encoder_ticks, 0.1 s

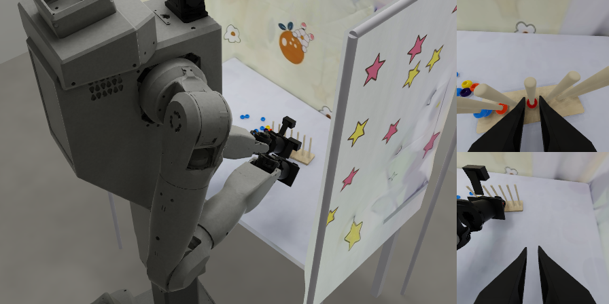R joints 20 -6 23 109 0 -41 -4, 437 -15 148, 69 26 -67, 35 -94 -1, 19. L joints -2 8 -18 -77 25 14 -30, 583 184 32, 78 20 -59, 25 -97 0, 23. Torso joints -135. Base. Camera -471 -1095 1563, 38 62 -69, 85 -53 0
2273,1984,2305,3292,2050,1582,2008,19,2023,2137,1840,1174,2335,2206,1705,23,-135,0,0,2048

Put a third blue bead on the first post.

2273,1984,2305,3292,2050,1582,2008,20,2021,2138,1840,1166,2335,2207,1705,24,-135,0,0,2048
